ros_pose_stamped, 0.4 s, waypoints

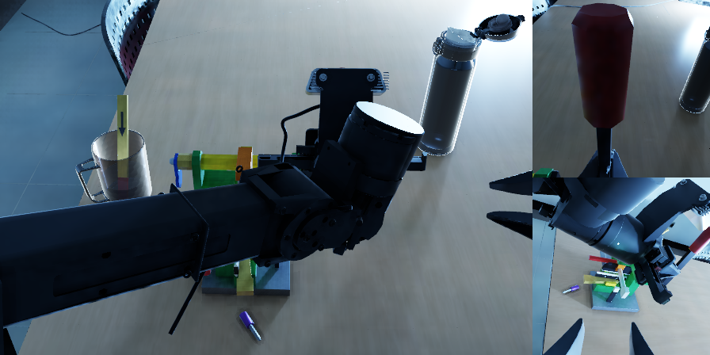R 312 -238 260, 31 92 -23, 90 -21 37, 27. L 462 -100 213, 96 0 -27, 0 -100 1, 6. Camera -58 -41 600, 75 3 -65, 5 -100 0
right_pose: {position: {x: 0.3119, y: -0.2383, z: 0.2599}, orientation: {x: -0.537, y: -0.573, z: -0.563, w: 0.257}}
right_gripper: {position: 0.0272}
left_pose: {position: {x: 0.4618, y: -0.1003, z: 0.2127}, orientation: {x: 0.797, y: 0.003, z: 0.603, w: 0.004}}
left_gripper: {position: 0.0059}

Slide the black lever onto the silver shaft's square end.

right_pose: {position: {x: 0.3120, y: -0.2384, z: 0.2601}, orientation: {x: -0.537, y: -0.573, z: -0.563, w: 0.256}}
right_gripper: {position: 0.0280}
left_pose: {position: {x: 0.4613, y: -0.0878, z: 0.2128}, orientation: {x: 0.797, y: 0.002, z: 0.604, w: -0.008}}
left_gripper: {position: 0.0000}
